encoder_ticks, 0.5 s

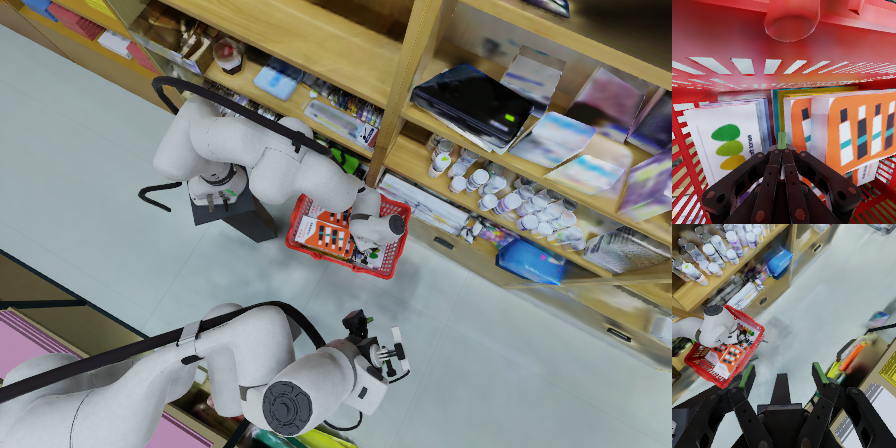R joints -3 -63 -7 -160 -3 126 -5, 348 -354 40, 48 0 -88, 1 -100 1, 90. L joints -37 58 0 -96 -13 137 99, 436 -58 -504, -31 4 -95, -78 56 28, 0. Camera 287 -230 782, 6 22 -97, 96 -27 0
2015,1327,1974,223,2015,3478,1994,90,1625,2706,2047,960,1905,3606,3180,0

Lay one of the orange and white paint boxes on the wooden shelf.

2015,1327,1974,223,2015,3478,1994,91,1623,2671,2045,914,1908,3607,3174,0
